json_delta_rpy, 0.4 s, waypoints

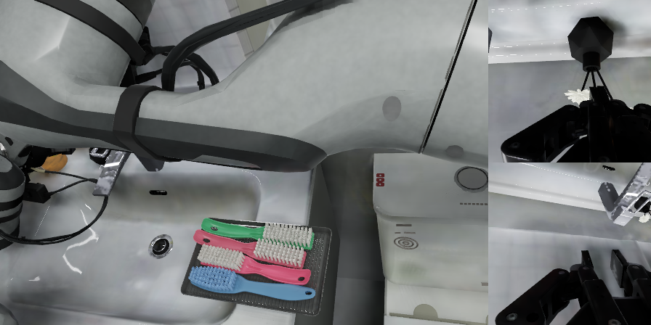R 389 250 406, 54 9 -84, 4 99 14, 25. L 642 558 108, 68 -35 -64, 45 89 -1, 2. Camera -120 36 715, 66 14 -74, -12 -95 -29

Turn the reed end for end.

{"right": {"position": {"x": 0.5, "y": 1.3, "z": -0.9}, "rotation": {"roll": -0.2, "pitch": -0.5, "yaw": 0.9}, "grip": 0.30}, "left": {"position": {"x": -2.1, "y": 1.4, "z": 4.2}, "rotation": {"roll": 0.1, "pitch": 0.1, "yaw": 0.1}, "grip": 0.00}}
